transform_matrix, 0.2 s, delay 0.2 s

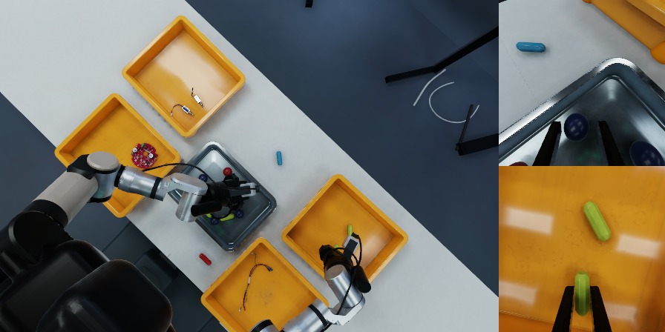R 442 -416 31, 25 6 -97, 22 -97 -1, 16. L 377 -33 36, 51 -40 -77, -62 -79 0, 43. Camera 410 -26 1190, 4 4 -100, 70 -72 0
right matrix: 0.942 0.224 0.251 0.442 0.214 -0.975 0.064 -0.416 0.259 -0.007 -0.966 0.031; gripper: 0.016
left matrix: 0.603 -0.615 0.507 0.377 -0.471 -0.788 -0.395 -0.033 0.643 -0.001 -0.766 0.036; gripper: 0.043

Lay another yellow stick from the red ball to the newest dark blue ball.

right matrix: 0.885 0.399 0.238 0.431 0.385 -0.917 0.105 -0.373 0.260 -0.001 -0.965 0.096; gripper: 0.000
left matrix: 0.535 -0.742 0.404 0.333 -0.600 -0.670 -0.438 -0.042 0.596 -0.008 -0.803 0.102; gripper: 0.038
